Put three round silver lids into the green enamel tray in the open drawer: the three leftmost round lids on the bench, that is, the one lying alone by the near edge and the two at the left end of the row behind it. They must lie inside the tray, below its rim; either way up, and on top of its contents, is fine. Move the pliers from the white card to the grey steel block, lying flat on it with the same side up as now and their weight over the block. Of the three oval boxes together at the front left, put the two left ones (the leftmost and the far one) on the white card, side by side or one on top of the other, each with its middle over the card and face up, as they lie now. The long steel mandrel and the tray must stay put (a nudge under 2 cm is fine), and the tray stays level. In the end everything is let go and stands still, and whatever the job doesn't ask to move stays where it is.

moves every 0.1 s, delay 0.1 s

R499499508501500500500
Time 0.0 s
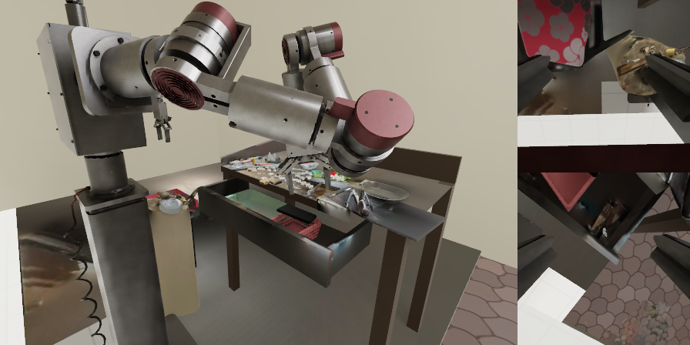C518 R529569412521596519597482485083e533525354 L374568587502600500567499425082e327522597

R498498515502499501500
R493497538505498502500e506500526
R490495557508498503500e506500538
R489492567509498502500
R488493568509498503500
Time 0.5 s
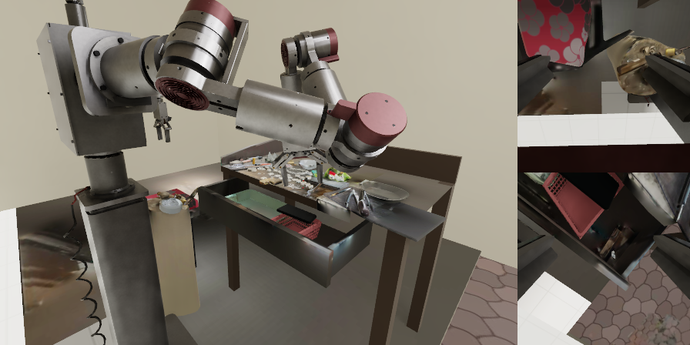C518 R527568429518595527598486485083e534526365 L374568587502600500567499425082e327522597

R487494569510497503500
R487494568510498503500
R486494567509498504500
R486494567509498504500
R486494565509499503500
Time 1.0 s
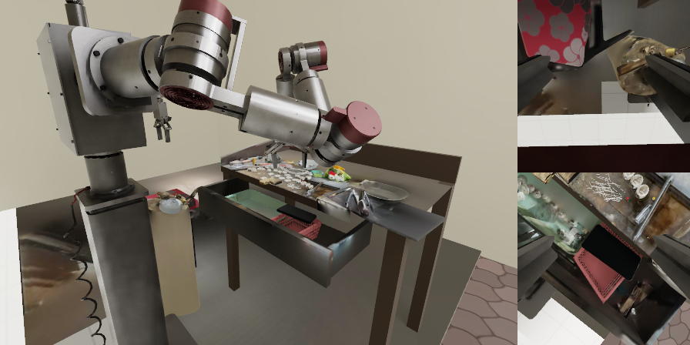C518 R521566464511590543599495485083e531530385 L374568587502600500567499425082e327522597

R487494563508499503500e480509536
R490496544506499502500e481510528
R491498525503499502500
R496499510
R499498503
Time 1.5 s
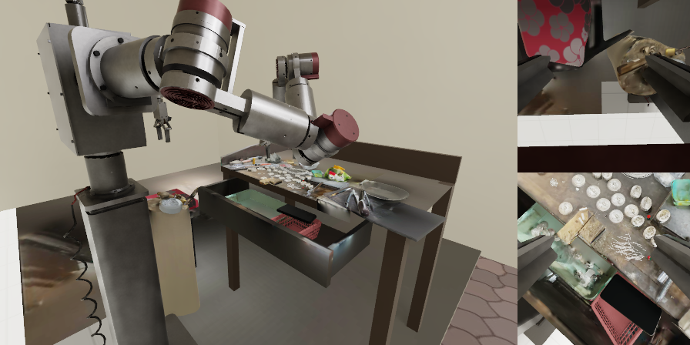C518 R517564487508585552599500486083e525533398 L374568587502600500567499425082e327522597

hold
hold
hold
R497504506500496500460
R494508512500493500460
R483519529500483500460
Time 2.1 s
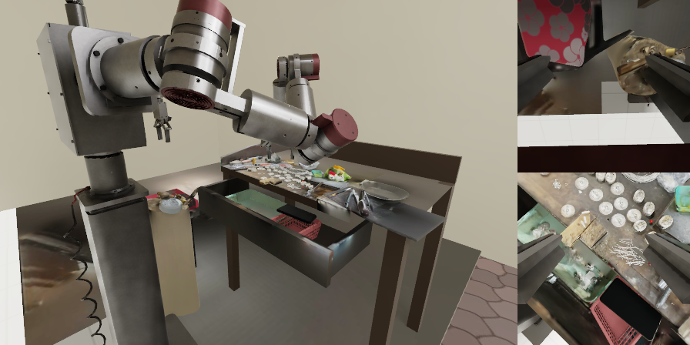C518 R516565489506585553599499490063e524533400 L374568587502600500567499425082e327522597

R474528543500474500479e482508520
R471531547500473502494e477505528
R469531548500474502500
R476525536500482502500
R483519524500489501500
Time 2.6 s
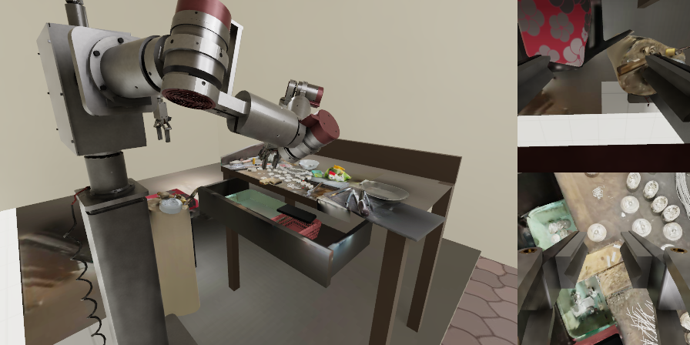C518 R505579510483585550594499534032e516534409 L374568587502600500567499425082e327522597

R491514513500494500500
R495512506e487506506
R498508502e488508503
R496507500
R498504500
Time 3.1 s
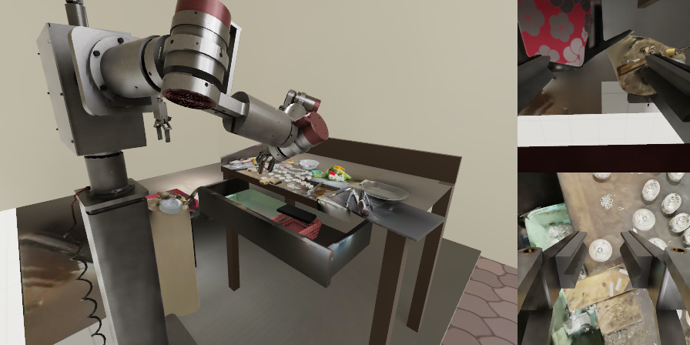C518 R502585516479585549591499541032e511535415 L374568587502600500567499425082e327522597

hold
hold
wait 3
R499503500
R498506501
R498510501
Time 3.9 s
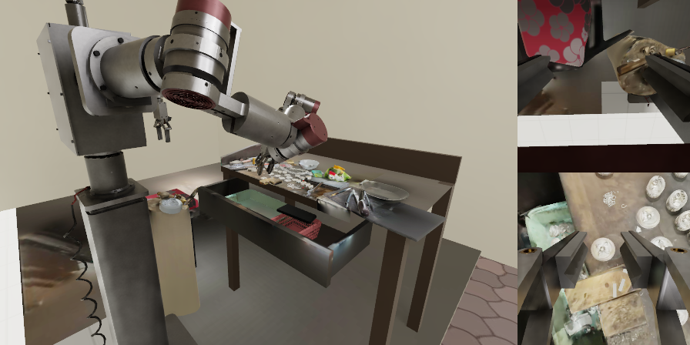C518 R501587516479585549591499541032e511536415 L374568587502600500567499425082e327522597

R498512501
R499509501
R499505500e492504502
Re492503502
R498501500
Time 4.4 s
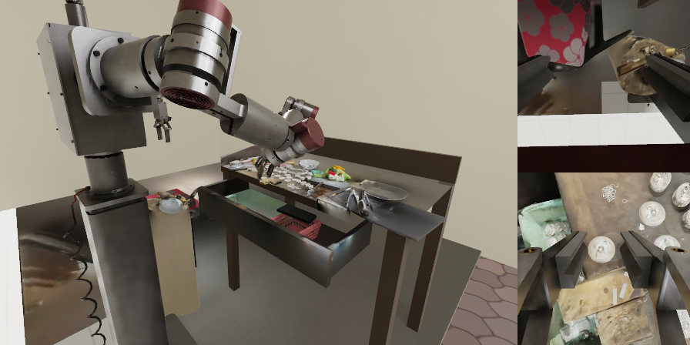C518 R501591516479585549591499541032e509537414 L374568587502600500567499425082e327522597

hold
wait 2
R500500500500500501492
R500500500500500501492
R500500500500500500494
hold
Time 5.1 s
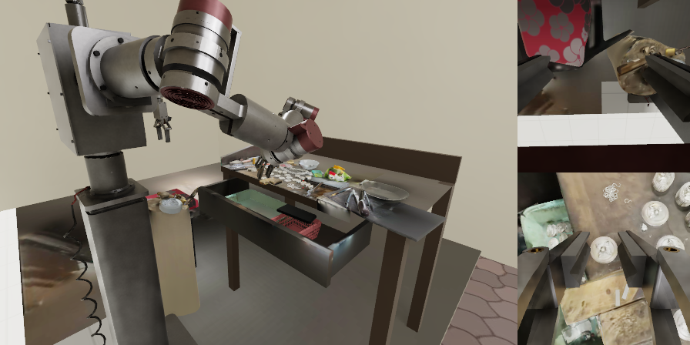C518 R501591516478584549591500541027e508538415 L374568587502600500567499425082e327522597

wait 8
R500496500
R500493500
R500486500
R501479500
R498484491
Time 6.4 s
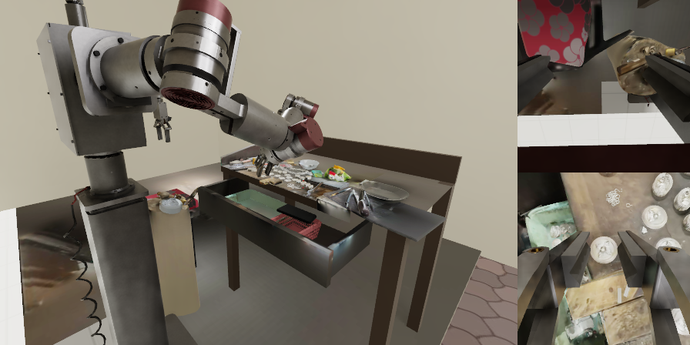C518 R500587516478585548591500541027e508537415 L374568587502600500567499425082e327522597

R495493482e496511491
R492500470e495519482
R489502463
R489503460
R489502460
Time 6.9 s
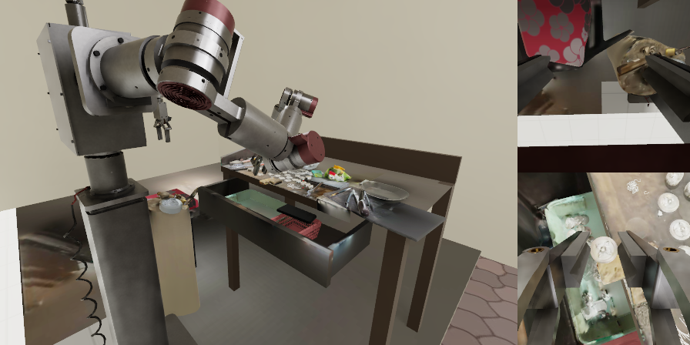C518 R496583504478584549591500541027e508543408 L374568587502600500567499425082e327522597

R490503461
R490503462
R494502474
R497502486
R499501495
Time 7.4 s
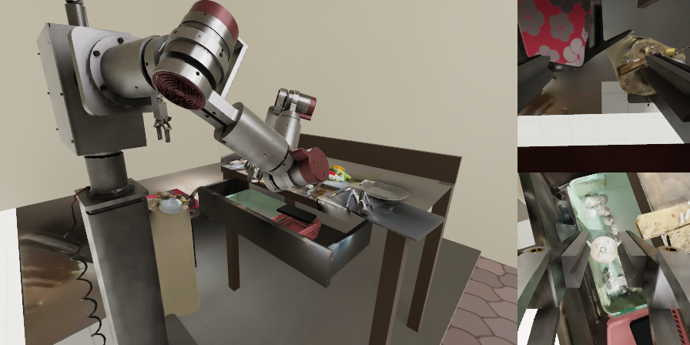C518 R491584487478584549591500541027e508549396 L374568587502600500567499425082e327522597

hold
hold
hold
R501505501
R502510501
R503524502
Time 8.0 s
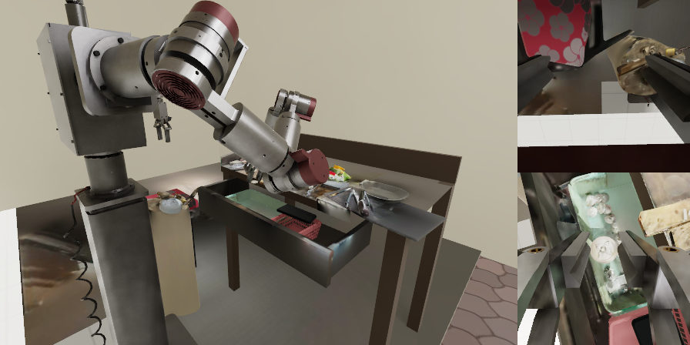C518 R491585487478584549591500541027e507550394 L374568587502600500567499425082e327522597

R504537503
R504544502
R503544503
R503544503
R503544503
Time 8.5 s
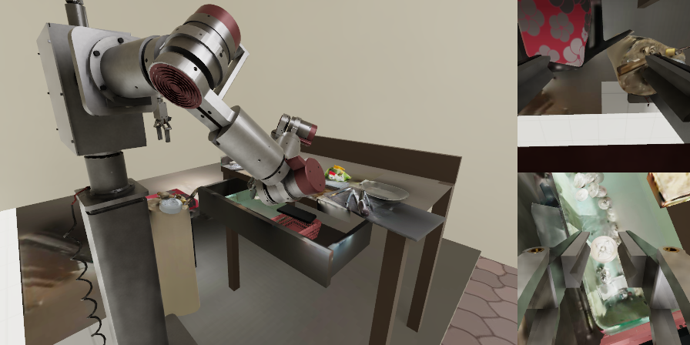C518 R493604489478584549591499541027e504554388 L374568587502600500567499425082e327522597

R503542503
R503540503
R502530502
R500521501
R500510501
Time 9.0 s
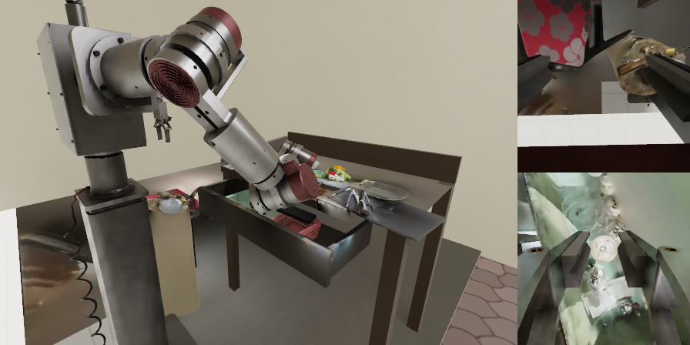C518 R496623490478585549591500541027e500557386 L374568587502600500567499425082e327522597

R499503500
R499501500500500500505
R499500501500500500505
R500500501
hold
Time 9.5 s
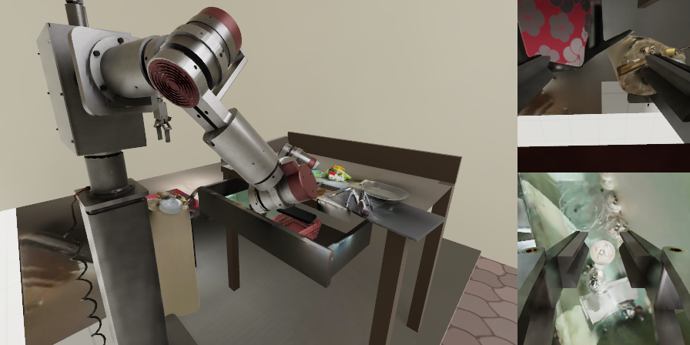C518 R495625490478585549591500541031e499557386 L374568587502600500567499425082e327522597

hold
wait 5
R499492499
R498484498
R496462496
R496443495
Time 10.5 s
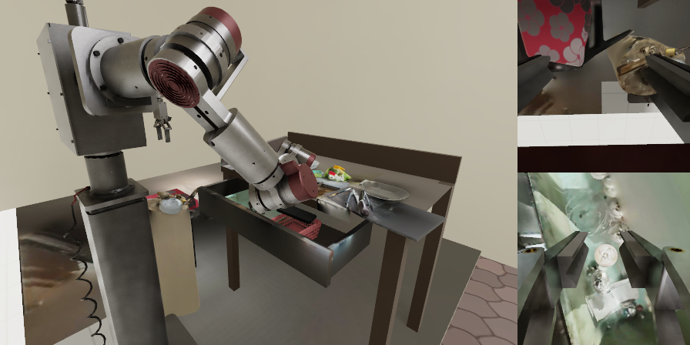C518 R494619490478585548591501541031e500557387 L374568587502600500567499425082e327522597

R496435495
R496434495
R499437499
R502441504501501499500
R517462524500505499500
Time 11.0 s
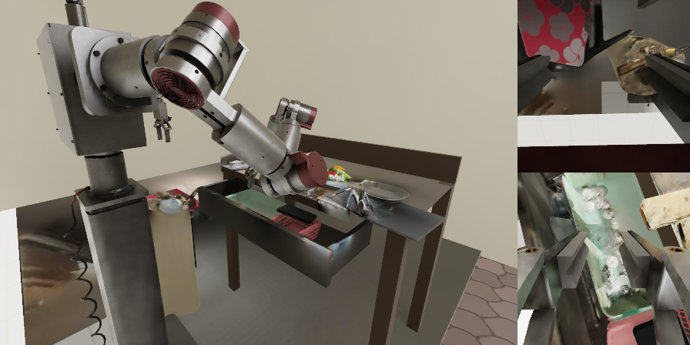C518 R492588488478585548592501540031e507550395 L374568587502600500567499425082e327522597

R530483542500507500500
R536493551501508500500
R538497555501509500500
R536499552500509500500
R533498549500508500500
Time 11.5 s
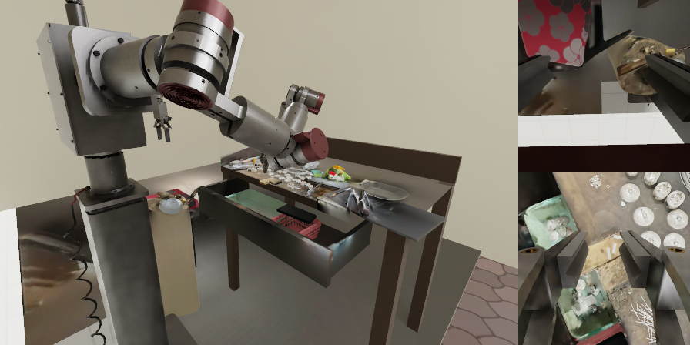C518 R509582509485585551596501527031e510539410 L374568587502600500567499425082e327522597

R521502534500505500500
R510506521
R503510510
R500509504
R499507501e492505501
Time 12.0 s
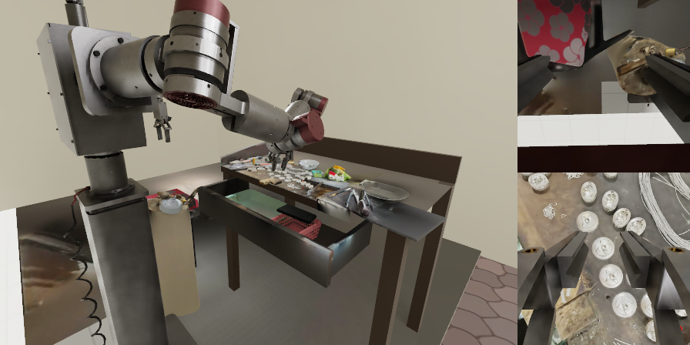C518 R517585522488585551598501521031e509531420 L374568587502600500567499425082e327522597

R499505501e491505502
R498503500
hold
hold
hold
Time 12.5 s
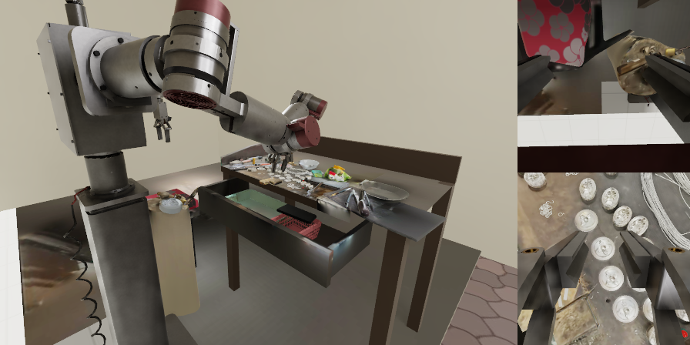C518 R517586522488585551598501521031e507532420 L374568587502600500567499425082e327522597

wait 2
R499503501500501499500
R498507502
R498510502
R498512502
R499509501
R499505500
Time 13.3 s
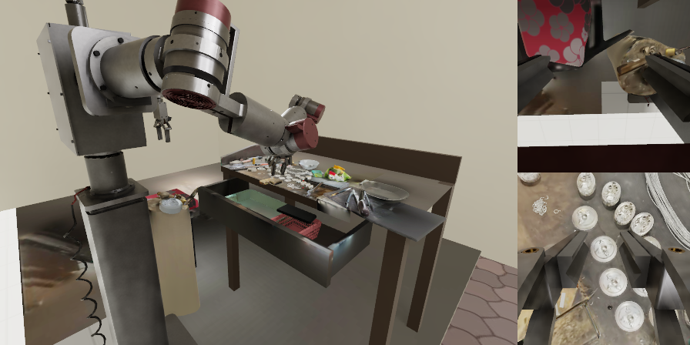C518 R516590523489585552598500520031e505533420 L374568587502600500567499425082e327522597

Re494503501
Re494502501
hold
hold
hold
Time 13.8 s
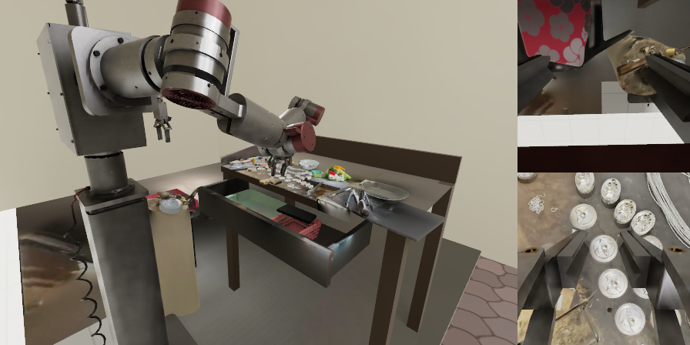C518 R516591523490585552598500520031e504534421 L374568587502600500567499425082e327522597

hold
hold
R500500500500500499494
R500500500500500499493
R500500500500500500495
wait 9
R500496500
R500493500
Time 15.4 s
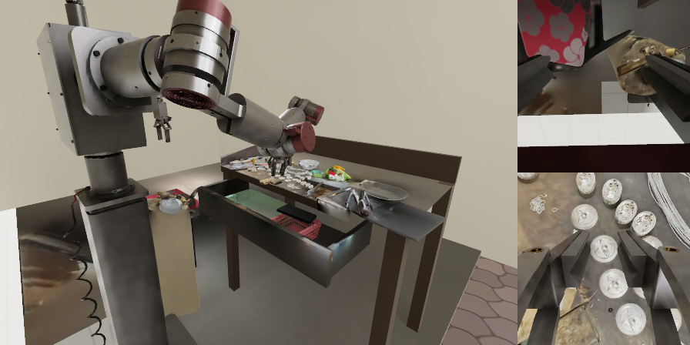C518 R516591523490585552598499520027e504534421 L374568587502600500567499425082e327522597

R500486500
R500479501
R491485498
R482493495
R471499490
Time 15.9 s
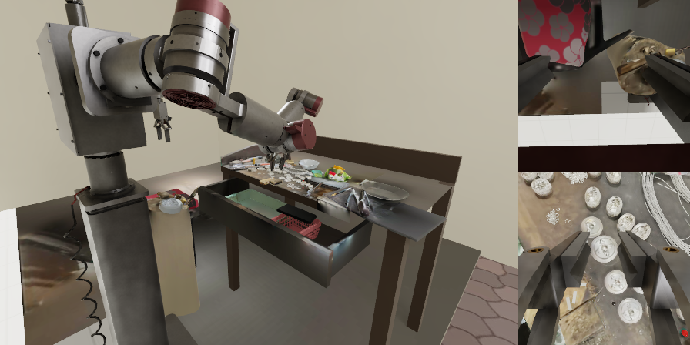C518 R514584523490585552598499520027e504534421 L374568587502600500567499425082e327522597

R463501488e478521494
R460502487e476521494
R458502487
R459501487
R459502487
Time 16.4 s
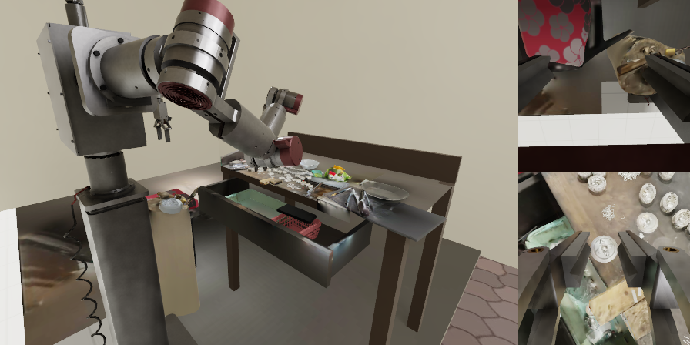C518 R495583517490585552598499520027e495542419 L374568587502600500567499425082e327522597

R459502488
R460501488
R469501490
R479501493
R490501497
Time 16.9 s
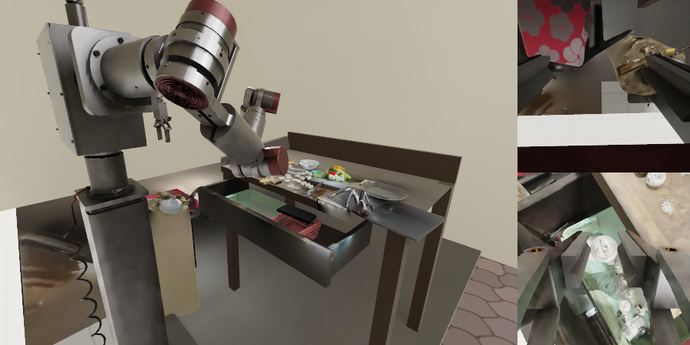C518 R478584512490585552598499520027e486548416 L374568587502600500567499425082e327522597

R497500499
hold
hold
R500505501
R500511500
R500525500
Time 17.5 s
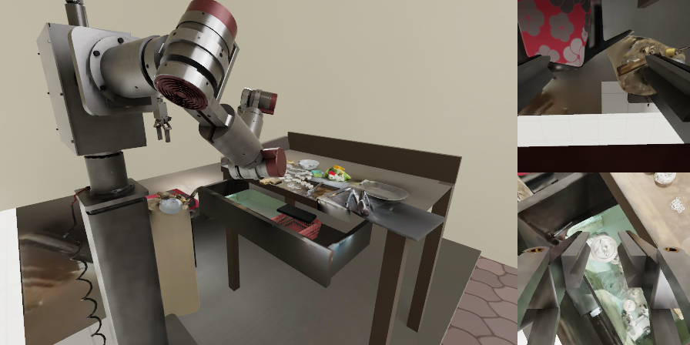C518 R476585511490585552598499520027e484549415 L374568587502600500567499425082e327522597

R500537500
R500544498
R500545498
R500545498
R500544498
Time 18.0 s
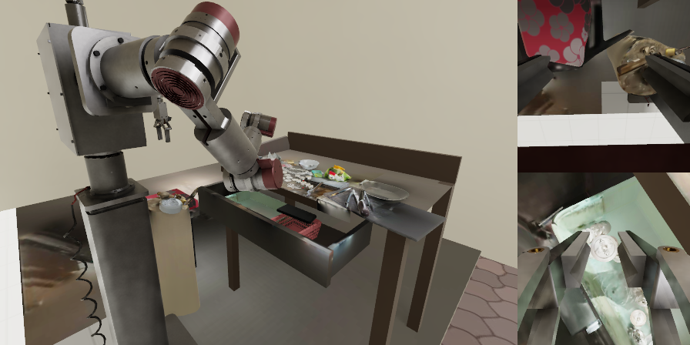C518 R476604512490585552598499521027e482554408 L374568587502600500567499425082e327522597

R499540498
R499537498
R500525499e502503493
R500515499e504502496
R501506500
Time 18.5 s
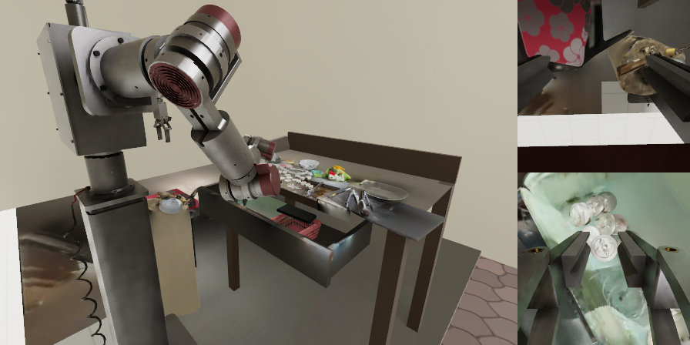C518 R475622511489585552598500521027e480558403 L374568587502600500567499425082e327522597

hold
R500500500500500500505
R501500500500500500505
hold
hold
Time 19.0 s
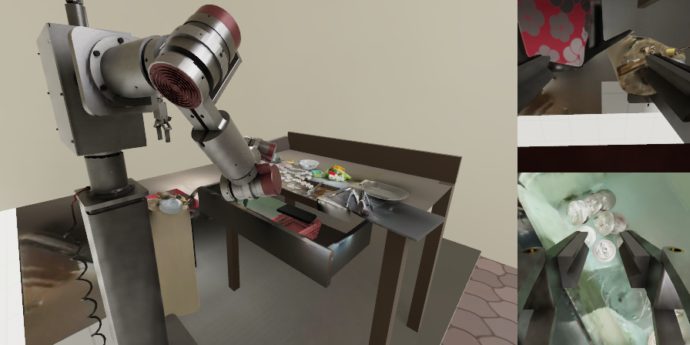C518 R475622511490585552598500521030e481558403 L374568587502600500567499425082e327522597

hold
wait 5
R499492500
R500483500
R500461501
R501442501
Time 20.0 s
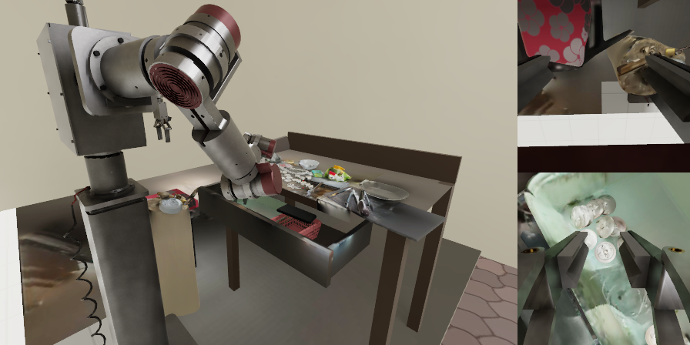C518 R475617511489585551598500521031e481557404 L374568587502600500567499425082e327522597

R501433502
R501432502
R507439505501504499500
R513446509501508499500
R531469518501519499500e506481521
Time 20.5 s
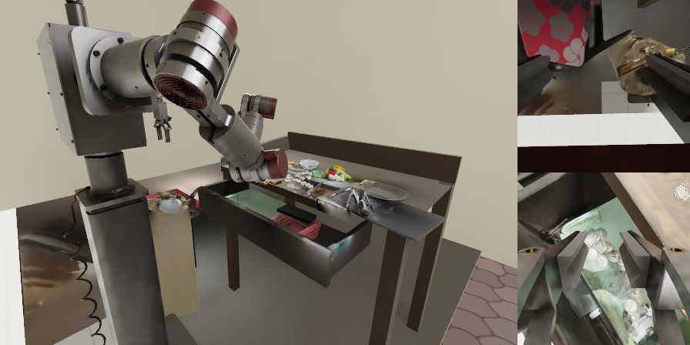C518 R478586511492585552599500516031e486549415 L374568587502600500567499425082e327522597

R547487527501529500500e502484518
R554497528501533499500
R554498529501534499500
R546500526500529499500
R539500524500524499500
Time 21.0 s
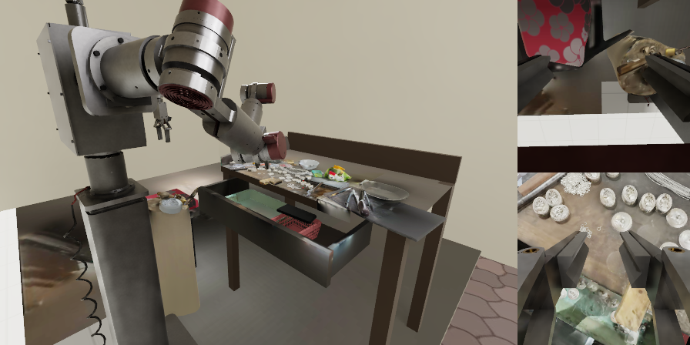C518 R503582523521585548592500461031e485540425 L374568587502600500567499425082e327522597

R522504516501514499500
R508506510501506499500
R501510505
R498509503
R498506501
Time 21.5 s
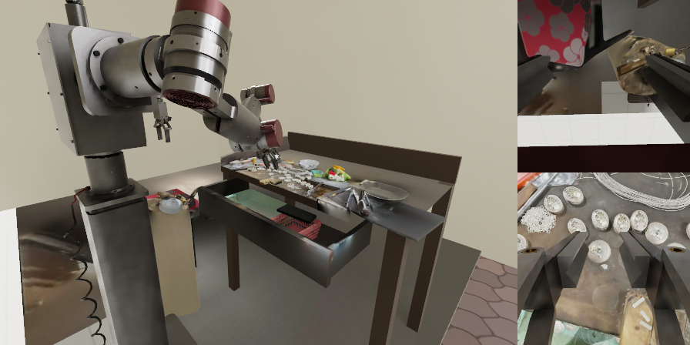C518 R511585529530584544583499444031e484534431 L374568587502600500567499425082e327522597

R499503500
hold
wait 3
R499503501
R498507502
R498510502
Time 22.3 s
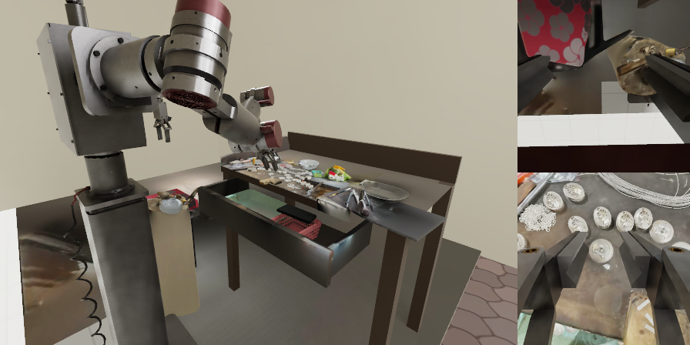C518 R511587530530584544583500444031e483534431 L374568587502600500567499425082e327522597

R498512502
R499509501
R500505500
R500502500
hold
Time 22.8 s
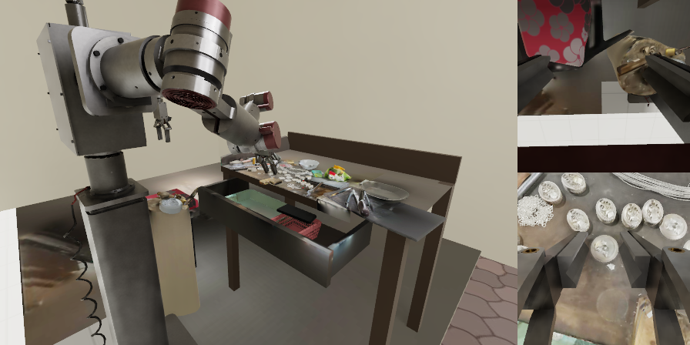C518 R510591531530584544583500444031e482535430 L374568587502600500567499425082e327522597

hold
hold
R500500500500500500494
R500500500500500500494
R500500500500500500495
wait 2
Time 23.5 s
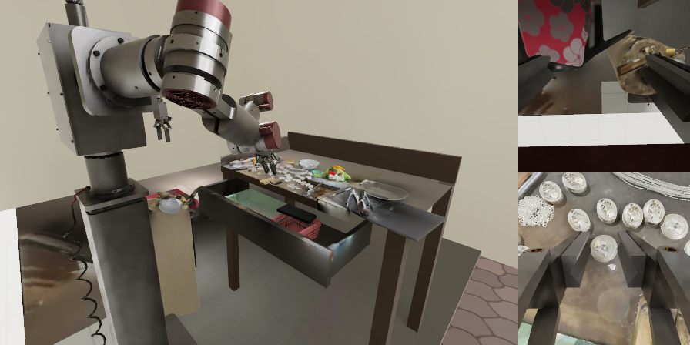C518 R510591531530584544583500444027e482535430 L374568587502600500567499425082e327522597

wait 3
R500496500
R500493500
R500486500
R500480500
R493485493
R486492487
R479499477
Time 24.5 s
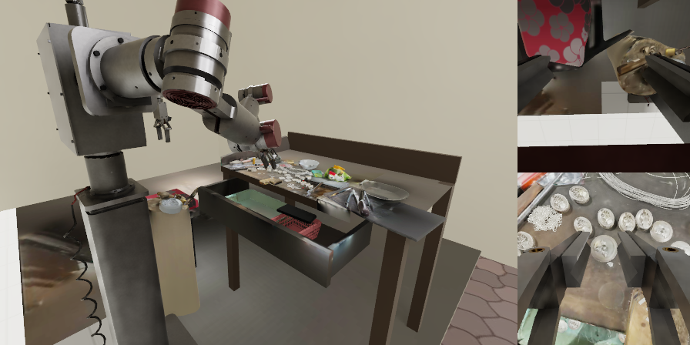C518 R509584529531584545583500444026e482535430 L374568587502600500567499425082e327522597

R474501472
R471503469
R471503469
R471503469
R471502469e496514486
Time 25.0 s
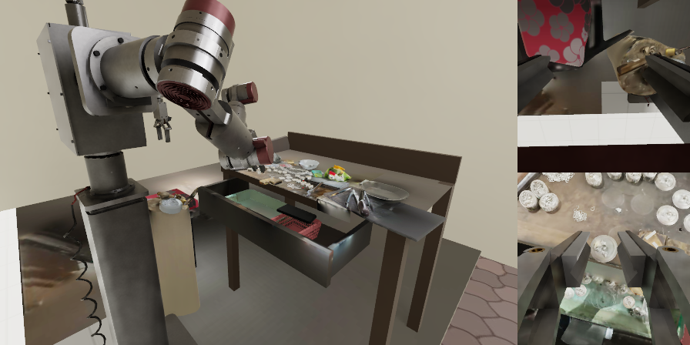C518 R495584515531584545583500444026e477544423 L374568587502600500567499425082e327522597

R475502473e501511489
R481501478
R489501488
R495501495
R499499499e507498501
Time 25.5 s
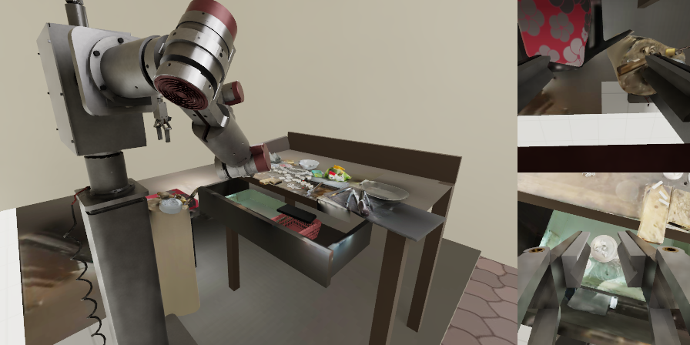C518 R486584504530584544583499444026e475549418 L374568587502600500567499425082e327522597

Re507498502
R502499501
hold
hold
hold
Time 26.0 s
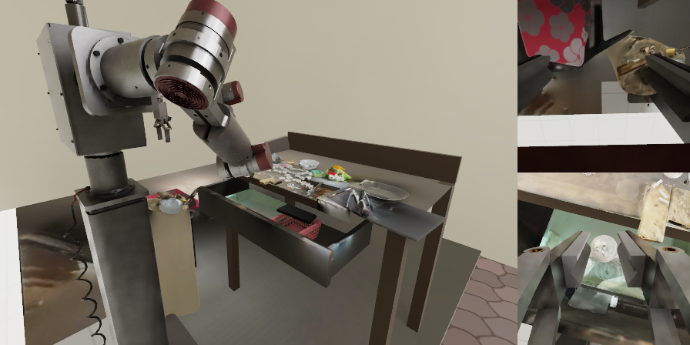C518 R485584504530584544583500444026e476549418 L374568587502600500567499425082e327522597

hold
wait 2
R500505500
R500511500
R500525499
R500538499
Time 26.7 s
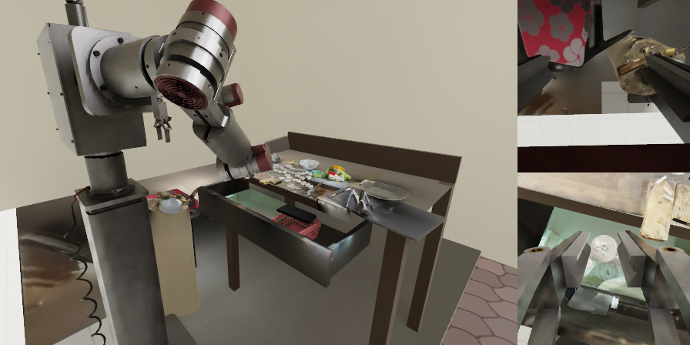C518 R485587504530584545583500444026e476550417 L374568587502600500567499425082e327522597

R500544498e508512482
R500545498e509510483
R502544498
R501545497
R500543498
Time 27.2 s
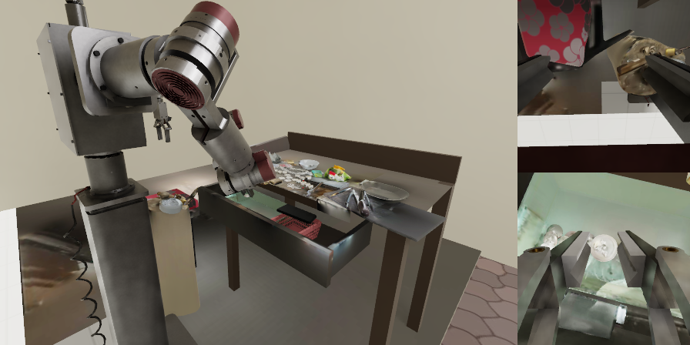C518 R485609505530584545583500444026e477556408 L374568587502600500567499425082e327522597

R500541498
R500530498
R500521498
R500510499e505500500
R500504500e506499502
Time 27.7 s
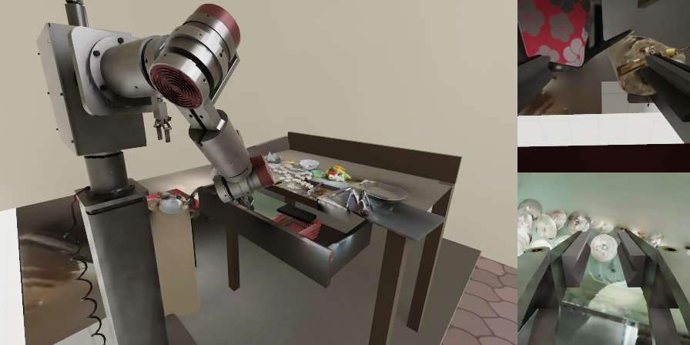C518 R485624504530584545583500444026e476558404 L374568587502600500567499425082e327522597

R501500501500500500506
R500500500500500500506
hold
hold
hold
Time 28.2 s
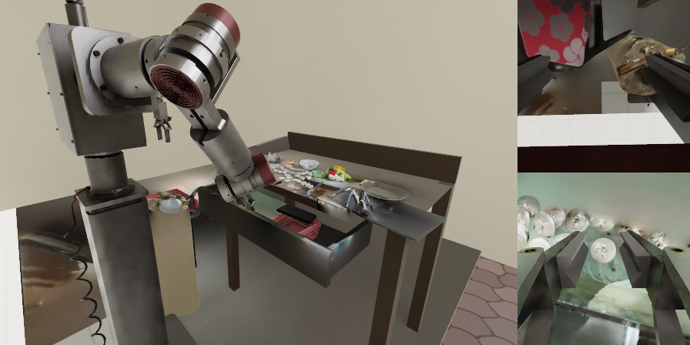C518 R485625504530584544583500444031e478558404 L374568587502600500567499425082e328521597

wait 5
R500492500 L508500497501501499500
R500484500 L516500494
R500461501 L537500487503503497500e523489502
R500442501 L555499481505504494500e535486501
R501433502 L562498479506505493500
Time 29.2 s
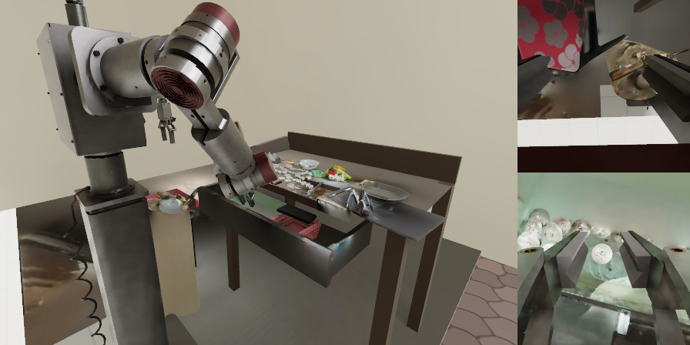C518 R485614503530585544583499444031e479556407 L384569583504600503565500424082e335520597

R500432502 L565498477506506493500
R496435506502499499500e509476531 L566498476505506493500
R492438509503498499500e506474531 L566498475505505493500e546490484
R477453523507493496500 L565499475505505493500e544489482
R461468536511490494500 L565498476505506493500
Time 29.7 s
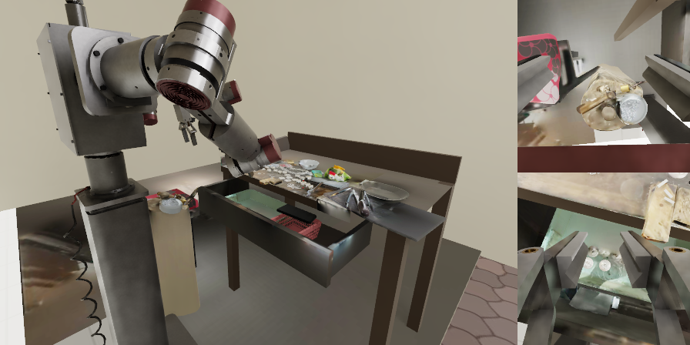C518 R483583506531583547584499446031e481547420 L416569571517598512558500419082e358517590

R451478541513488493529 L565498475505506493500
R449481543514487493529 L565498475505505493500
R457485535512489495518 L564498475505505493500
R466488527510492497500 L565498475505505493500
R482494514505496498500 L559498477504505494500
